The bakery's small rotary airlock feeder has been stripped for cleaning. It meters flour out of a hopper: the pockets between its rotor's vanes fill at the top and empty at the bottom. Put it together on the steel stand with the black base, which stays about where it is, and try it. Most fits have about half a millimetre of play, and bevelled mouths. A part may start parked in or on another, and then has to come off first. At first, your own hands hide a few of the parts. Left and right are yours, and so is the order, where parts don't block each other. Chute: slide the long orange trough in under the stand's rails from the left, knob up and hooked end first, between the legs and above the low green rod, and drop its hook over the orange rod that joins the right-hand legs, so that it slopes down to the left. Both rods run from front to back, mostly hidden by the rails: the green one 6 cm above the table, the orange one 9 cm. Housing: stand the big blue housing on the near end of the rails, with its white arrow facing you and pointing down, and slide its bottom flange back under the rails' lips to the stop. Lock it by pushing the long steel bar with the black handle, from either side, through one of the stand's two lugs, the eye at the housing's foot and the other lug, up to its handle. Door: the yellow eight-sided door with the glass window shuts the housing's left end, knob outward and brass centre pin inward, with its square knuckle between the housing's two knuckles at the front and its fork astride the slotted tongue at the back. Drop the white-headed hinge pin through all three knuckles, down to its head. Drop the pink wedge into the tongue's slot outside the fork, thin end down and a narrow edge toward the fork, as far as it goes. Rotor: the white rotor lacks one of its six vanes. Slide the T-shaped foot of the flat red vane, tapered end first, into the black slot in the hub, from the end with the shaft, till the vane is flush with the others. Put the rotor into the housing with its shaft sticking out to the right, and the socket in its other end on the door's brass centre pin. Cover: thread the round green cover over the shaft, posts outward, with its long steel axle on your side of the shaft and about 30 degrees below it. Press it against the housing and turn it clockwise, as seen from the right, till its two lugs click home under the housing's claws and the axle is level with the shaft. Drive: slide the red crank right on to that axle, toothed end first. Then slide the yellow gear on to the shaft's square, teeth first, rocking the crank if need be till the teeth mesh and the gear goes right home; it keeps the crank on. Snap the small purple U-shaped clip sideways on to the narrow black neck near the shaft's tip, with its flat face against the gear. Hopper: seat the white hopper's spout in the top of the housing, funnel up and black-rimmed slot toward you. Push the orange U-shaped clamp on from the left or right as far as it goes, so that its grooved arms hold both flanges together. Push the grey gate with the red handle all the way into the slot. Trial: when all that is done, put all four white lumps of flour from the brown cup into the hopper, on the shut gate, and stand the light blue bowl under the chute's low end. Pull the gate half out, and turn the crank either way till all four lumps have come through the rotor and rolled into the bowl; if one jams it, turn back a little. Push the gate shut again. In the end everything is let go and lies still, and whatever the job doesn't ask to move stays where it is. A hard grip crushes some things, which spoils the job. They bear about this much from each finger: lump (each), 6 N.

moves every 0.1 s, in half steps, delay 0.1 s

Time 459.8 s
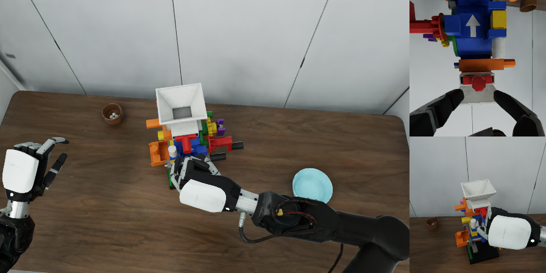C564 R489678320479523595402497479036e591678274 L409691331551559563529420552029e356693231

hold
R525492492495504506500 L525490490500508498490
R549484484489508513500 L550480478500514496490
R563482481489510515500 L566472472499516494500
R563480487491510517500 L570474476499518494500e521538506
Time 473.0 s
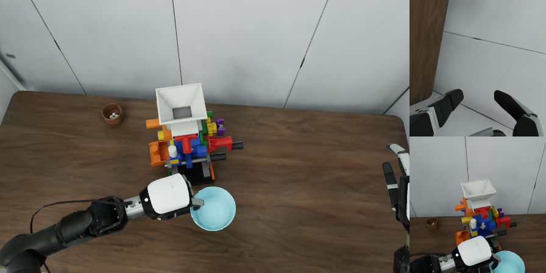C564 R591659313496543590479411541037e603697206 L487719302537593494593464509004e386712270

L447498492502492504500
L449500492503490506500
L437500493503486506500e458488451
L421500493503484508500e447482440
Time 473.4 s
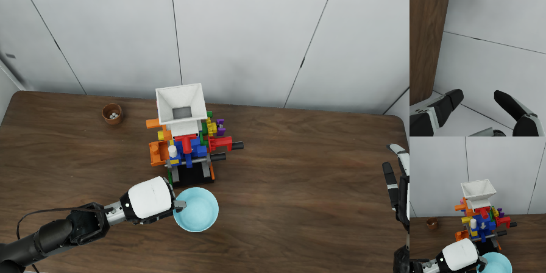C564 R591659313496543590479411541038e603697206 L476718300534594498593467514004e376709264

L447504494501490506500
L448506498501486508500
L436506501503480510500
L422508503503476512500
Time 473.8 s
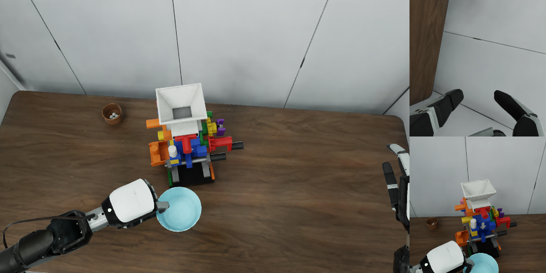C564 R591659313496543590479411541038e603697206 L465718300530595502593471523004e369705255

L420512505501476512500
L422514507501474510500e472488432
L430512508503476508500e484500435
L433516510501472508500
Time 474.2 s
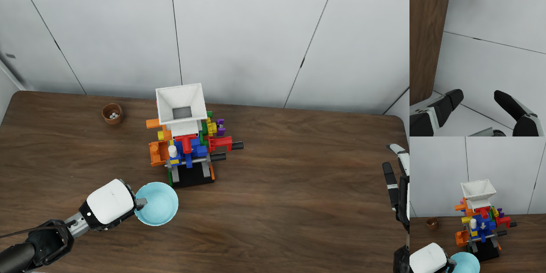C564 R591659313496543590479411541038e603697206 L450720302522597508590477537004e362701245

L429518512501470508500
L439516511501476506500
L439518513501476506500e508518447
L433522520501470506500e517532442
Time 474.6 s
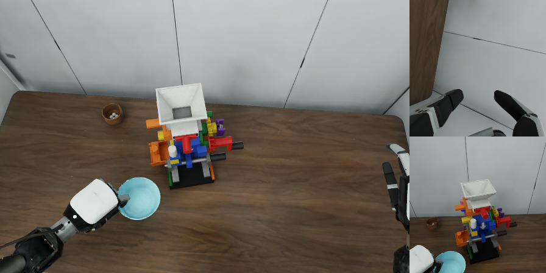C564 R591659313496543590479411541038e603697206 L438722304516598512583480552004e360700235

L445522515500474504500
L447526517500474502500
L438528523500468502500e530540457
L450524520500474502500e537546461
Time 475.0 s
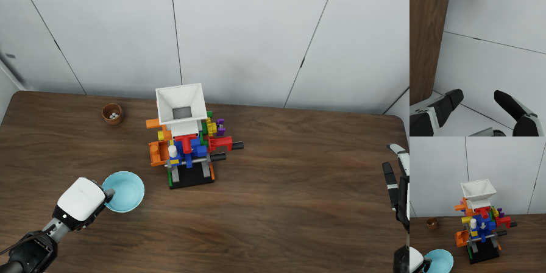C564 R591659313496543590479411541038e603697206 L427726308510598516573482566004e363705228

L460530525500474498500
L459536538502470496500
L466532529502474496500e551552484
L491526541503480494500e568562500
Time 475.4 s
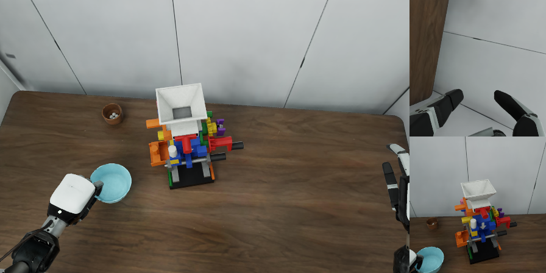C564 R591659313496543590479411541038e603697206 L418731314508598518559481578004e370714224

L513526555505484490500
L519526561505484490500
L515512539505490494500e558540519
L522504528505496494500e552534516
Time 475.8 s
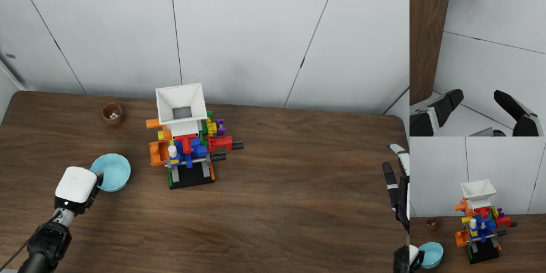C564 R591659313496543590479411541038e603697206 L419737323510597522548476584004e382724226

L524500528506500496500
L523500530504500496500
L520496526
L518498521504500498500e533518513
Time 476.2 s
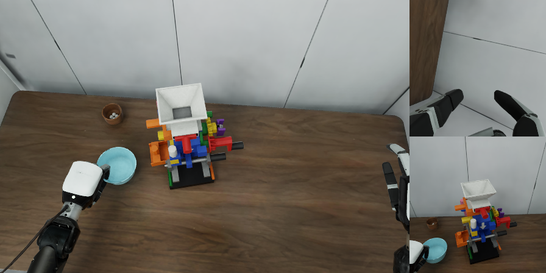C564 R591659313496543590479411541038e603697206 L423737328514596524546472584004e389728229

L513500515e533518507
L511502511
L507500513502500500500
L509500513
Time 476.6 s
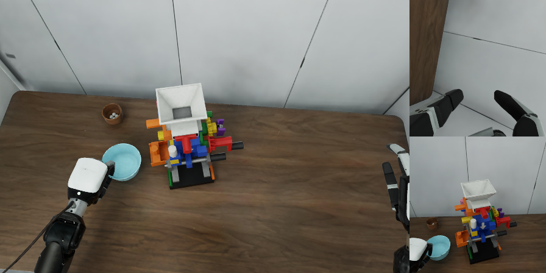C564 R591659313496543590479411541038e603697206 L426737330515596525546471584004e393730232

L509500513504500500500
L507500509
L504500504
hold
